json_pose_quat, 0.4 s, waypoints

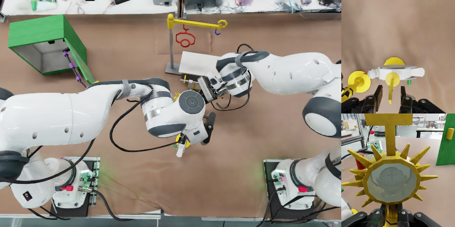R 308 -7 113, -33 87 -37, 93 36 0, 17. L 164 -13 195, -1 0 -100, -96 29 0, 30. Camera -38 26 1051, 32 2 -95, 0 -100 -2
{"right": {"position": [0.308, -0.007, 0.113], "rotation": [0.461, -0.470, -0.683, -0.316], "gripper": 0.017}, "left": {"position": [0.164, -0.013, 0.195], "rotation": [0.003, 0.595, -0.803, -0.001], "gripper": 0.030}}

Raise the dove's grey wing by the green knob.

{"right": {"rotation": [0.462, -0.470, -0.683, -0.316], "gripper": 0.000}, "left": {"position": [0.165, -0.012, 0.195], "rotation": [0.001, 0.597, -0.802, -0.001], "gripper": 0.027}}
